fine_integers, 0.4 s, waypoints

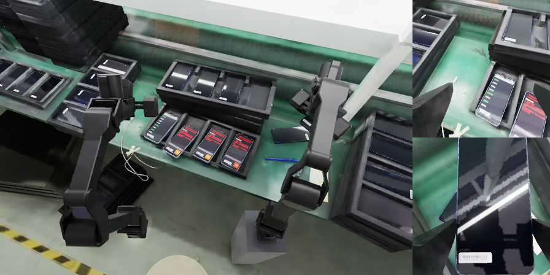R 308 -391 240, 27 -35 -89, -80 -60 -1, 73. L 356 226 277, 77 -1 -64, -1 -100 -1, 86. Camera -149 -35 866, 53 2 -85, 1 -100 -2
30750,-39084,24022,25773,-12829,6115,7282,35569,22585,27732,-28440,239,-13330,8600

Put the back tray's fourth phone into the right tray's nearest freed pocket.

22774,-42559,23157,23278,-16114,5480,5931,35574,22573,27763,-28440,241,-13345,8600
